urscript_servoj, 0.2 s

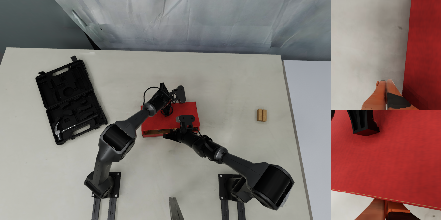R joints 48 92 -39 12 4 36, 238 -10 92, 38 49 -79, 14 -87 -47, 0. L joints -34 124 -89 8 42 39, 400 24 58, 23 -7 -97, -96 -17 -22, 0. Camera 60 22 971, 31 0 -95, 2 -100 0
servoj([0.8454, 1.6047, -0.6761, 0.2082, 0.0623, 0.6308]) # right
rq_move(255) # right
servoj([-0.5966, 2.1697, -1.5591, 0.1349, 0.7397, 0.6851]) # left
rq_move(255) # left

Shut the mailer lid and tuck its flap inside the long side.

servoj([0.8456, 1.6156, -0.6879, 0.2062, 0.0585, 0.6390]) # right
